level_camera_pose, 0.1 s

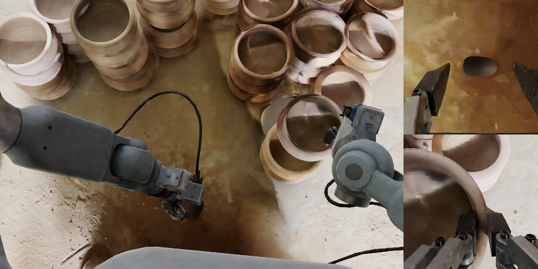R 312 993 312, 18 86 47, 95 -3 -31, 12. L -17 1121 176, 42 90 -10, -25 0 -97, 66. Camera 1197, 0 96 30, 100 0 0
R578748328518586547595497469012 L496780294542590490475500403066

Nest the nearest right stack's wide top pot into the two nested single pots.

R575750325517587547595498470000 L495780294541590490475500403067
